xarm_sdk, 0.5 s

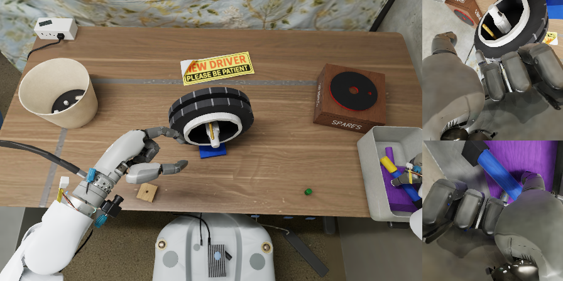R 378 -540 63, -20 1 -98, -55 83 13, 33, tips -38 -151 234, -34 -193 235, -9 -152 134, 12 -153 130, 32 -156 123. L 376 70 285, 11 -82 -56, 99 16 -4, 38, tips -56 145 228, -56 195 230, -23 155 128, -2 156 126, 18 165 120. Camera 163 4 823, 41 0 -91, 0 -100 0
right.set_servo_cartesian([377.9, -539.6, 62.8, 172.7, -9.3, -145.3])
right.set_gripper_position(295)
right.move_thumb(-38.1, -150.9, 234.2)
right.move_index(-34.0, -193.5, 234.6)
right.move_middle(-9.5, -151.8, 134.0)
right.move_ring(12.0, -153.2, 129.6)
right.move_little(32.1, -156.1, 123.2)
left.set_servo_cartesian([375.6, 69.7, 284.9, -176.2, 55.6, 102.5])
left.set_gripper_position(341)
left.move_thumb(-55.6, 144.9, 228.3)
left.move_index(-55.6, 194.9, 229.6)
left.move_middle(-23.1, 155.5, 127.6)
left.move_ring(-2.2, 156.3, 126.0)
left.move_little(18.4, 164.5, 119.5)

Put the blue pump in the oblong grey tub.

right.set_servo_cartesian([375.4, -537.9, 109.9, 172.2, -9.6, -145.2])
right.set_gripper_position(326)
right.move_index(-33.9, -193.2, 234.5)
left.set_servo_cartesian([375.7, 69.7, 284.8, -176.1, 55.6, 102.6])
left.set_gripper_position(365)
left.move_thumb(-55.3, 145.7, 228.1)
left.move_index(-55.5, 194.6, 229.6)
